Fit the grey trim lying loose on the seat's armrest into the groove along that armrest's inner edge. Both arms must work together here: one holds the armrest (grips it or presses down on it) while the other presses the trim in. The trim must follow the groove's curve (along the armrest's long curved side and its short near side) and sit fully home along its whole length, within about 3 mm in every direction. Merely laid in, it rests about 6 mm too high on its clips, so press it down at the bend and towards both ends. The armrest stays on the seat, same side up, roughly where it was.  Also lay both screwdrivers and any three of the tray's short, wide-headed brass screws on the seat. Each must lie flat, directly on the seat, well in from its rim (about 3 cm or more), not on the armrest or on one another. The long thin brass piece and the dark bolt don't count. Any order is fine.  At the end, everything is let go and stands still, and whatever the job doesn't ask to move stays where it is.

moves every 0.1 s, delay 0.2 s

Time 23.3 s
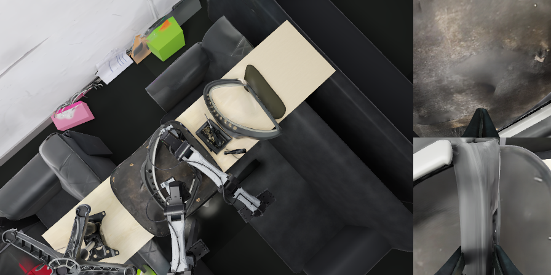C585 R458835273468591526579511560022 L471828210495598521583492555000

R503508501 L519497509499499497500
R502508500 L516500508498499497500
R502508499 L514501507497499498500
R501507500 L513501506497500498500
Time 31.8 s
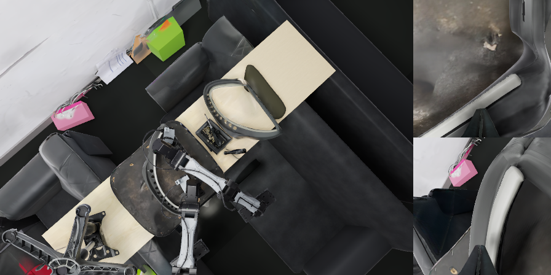C585 R440825270445576535581559497000 L487837214503595530582480554000

R500495500 L499505500
R500495500 L499506499
R500495500 L499505499
R500495500 L499506499
R500495500 L499505499
R500495500 L499505499
R500496500 L499505499
R500496500 L499505499
R500496500 L499506499
R500496500 L499505499
R500496500 L499506499
R500496500 L499505499
R500496500 L499505499
R500497500 L499506499
R500496500 L499505499
R500497500 L499505499
R500503501498500501500 L499506499
R500508501496500501500 L499505499
R500512501494501501500 L499505499
R499512500495501500500 L499505499
R500515502495501500500 L499505499
R501518503494502499500 L499505499
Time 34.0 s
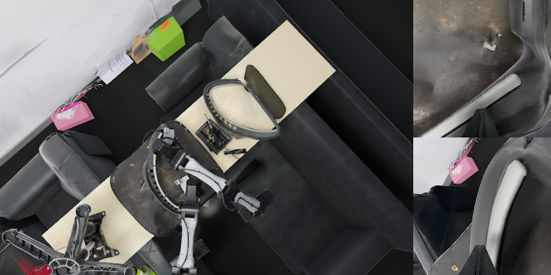C585 R440825269444576533580560497000 L487837214503595530582480554000

R502523504493502499500 L499506499
R502526505492502499500 L499506499
R502529505492502498500 L499506499
R501529504493502498500 L499505499
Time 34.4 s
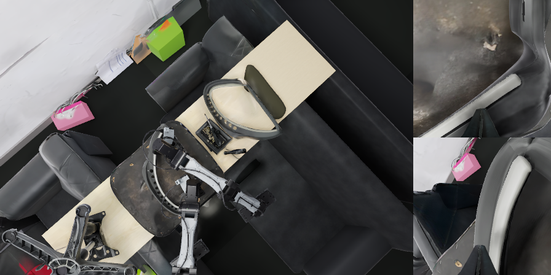C585 R439824268443576531579561496000 L487837214503595530582480554000

R501529503494502497500 L499505499
R501530503494502496500 L499505499
R501530503495502496500 L499505499
R501529504495502496500 L499506499
